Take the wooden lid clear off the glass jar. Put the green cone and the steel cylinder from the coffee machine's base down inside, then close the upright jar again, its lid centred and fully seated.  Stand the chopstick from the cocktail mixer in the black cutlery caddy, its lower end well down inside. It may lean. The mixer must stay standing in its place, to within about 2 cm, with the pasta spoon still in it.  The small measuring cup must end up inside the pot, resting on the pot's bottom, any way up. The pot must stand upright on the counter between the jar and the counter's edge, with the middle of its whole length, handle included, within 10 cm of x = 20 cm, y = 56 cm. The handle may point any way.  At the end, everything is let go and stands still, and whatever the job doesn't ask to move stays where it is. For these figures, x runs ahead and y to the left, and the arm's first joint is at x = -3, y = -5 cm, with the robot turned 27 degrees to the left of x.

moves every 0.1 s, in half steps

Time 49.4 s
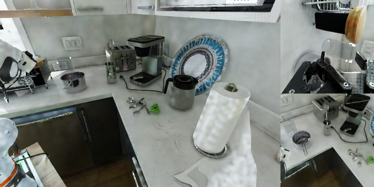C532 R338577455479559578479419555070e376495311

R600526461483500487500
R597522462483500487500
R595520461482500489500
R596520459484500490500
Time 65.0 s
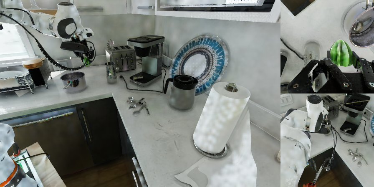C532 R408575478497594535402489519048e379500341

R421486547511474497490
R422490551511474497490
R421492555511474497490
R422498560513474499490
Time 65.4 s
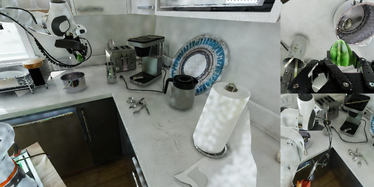C532 R396571484494592538401491506048e377500342

R421500562513476499490
R421502562513476499490
R421502562513476499490
R419502563513476499490
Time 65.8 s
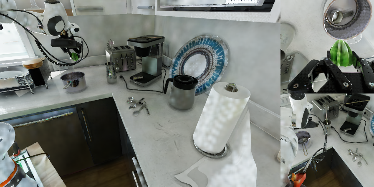C532 R384570491491591541400493494048e375501346

R419504563513478499490
R418506565513478499490
R418508565513478499490
R420510566513478499490
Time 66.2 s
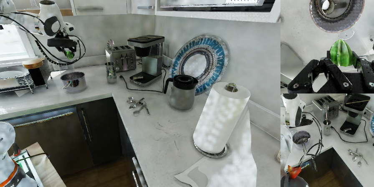C532 R372569498488589544402495484048e373503350

R420510567513478499490
R420510567513480499490
R418510567513480499490
R421510564513480499490
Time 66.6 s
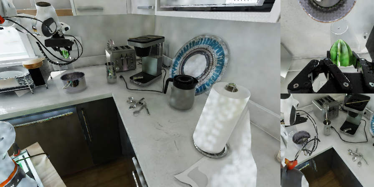C532 R360569505485587546403497474048e371506356

R428510559513482499490
R440510552510484501490
R460510541508488500490
R468510535508490502490
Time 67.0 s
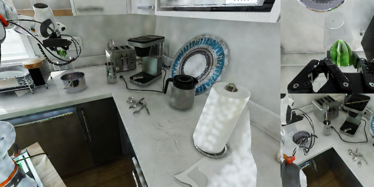C532 R352570511482586548405498468048e369509360

R469508531508490502490
R469508529508492502490
R470508527506492502490
R470510525506492502490
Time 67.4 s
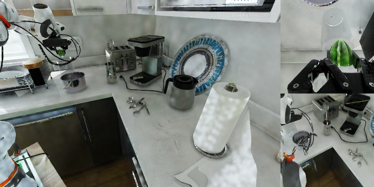C532 R350569513481586548406499465048e369511362

R473510524506492502490
R473512524506492502490
R473512522506492502490
R478512519506494502490
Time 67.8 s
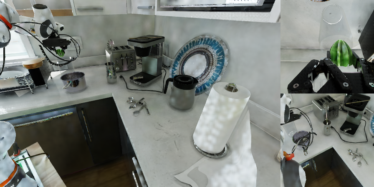C532 R347569515480585549407500463048e368512364

R481510516506496502490
R486510513
R489510511
R489510510
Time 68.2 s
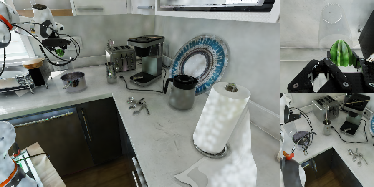C532 R346569516480585549407500463048e368512365

R489510510
R492510508
R497508505
R502506501
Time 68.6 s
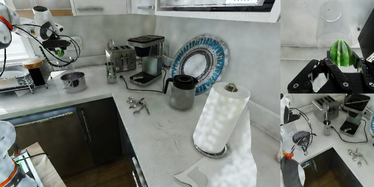C532 R345571517479584550408500461048e367513365

hold
R503498497
R501498496
R499498496
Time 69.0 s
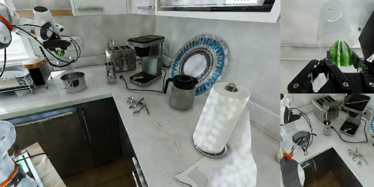C532 R345571517479584551408500461048e367514366

R499498496
R499498496
R501498496
R501498496
R501498496
R494502521
R488506546
R483518564496500499490
R480532573494500498490
R482552568488500497490
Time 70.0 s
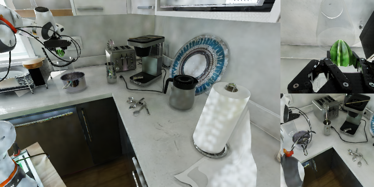C532 R343572522478584550408500460048e366518371

R486566558485502494490
R491572549483504493490
R496574545484504491490
R501562535488504493490
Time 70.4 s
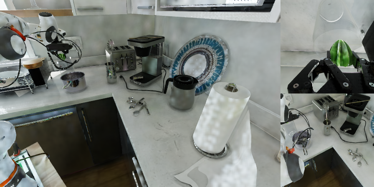C532 R340582527479588544409499459048e365527379

R503552528493504494490
R507544519495504495490
R509540513497506497490
R510526511499506498490
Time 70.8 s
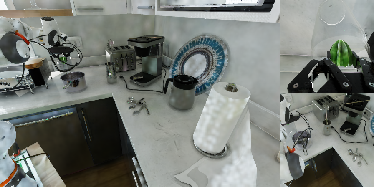C532 R340589529480589541409499459048e364531382

R510516511499506498490
R510510511
R510508511
R508508510501504496514
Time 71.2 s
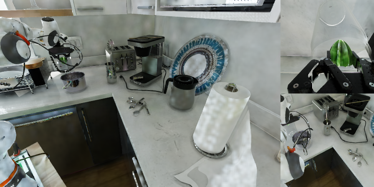C532 R340589529481589541409499460048e364531382

R508508510501504496509
R508508510501504498509
R504506509
R502504509
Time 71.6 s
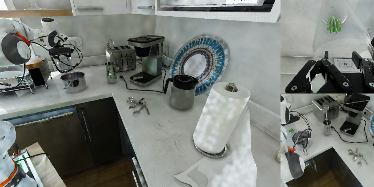C532 R341590529482589542408500461057e364532383

R501500504
R501500502
hold
hold
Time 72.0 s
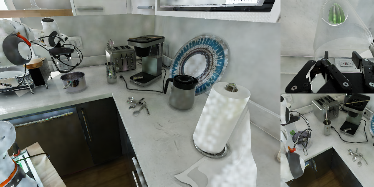C532 R341591530483589542408500462057e364533383

hold
hold
R499470498
R499440498
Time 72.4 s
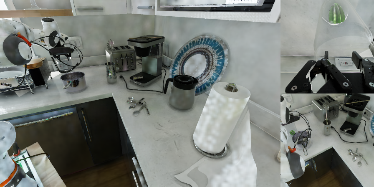C532 R341589531482589543408500462057e364533383

R501416496507500504500
R502402492514500508500
R528426472512508509491
R552452454510516511491
